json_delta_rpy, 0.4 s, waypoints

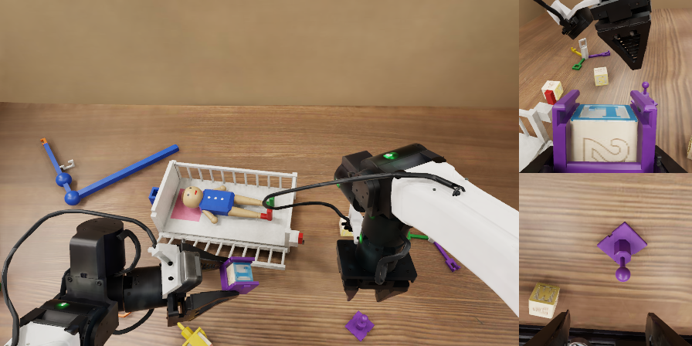R 222 -136 112, -24 4 -97, 3 -100 -4, 43. L 218 73 162, 24 -94 -23, -97 -23 -8, 42. Camera 7 -5 703, 60 6 -80, 5 -100 -4

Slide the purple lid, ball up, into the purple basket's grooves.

{"right": {"position": {"x": -2.5, "y": -11.4, "z": -19.8}, "rotation": {"roll": -3.3, "pitch": 2.3, "yaw": -0.2}, "grip": 0.46}, "left": {"position": {"x": 0.0, "y": 0.0, "z": 0.1}, "rotation": {"roll": -0.1, "pitch": 0.0, "yaw": 0.1}, "grip": 0.33}}
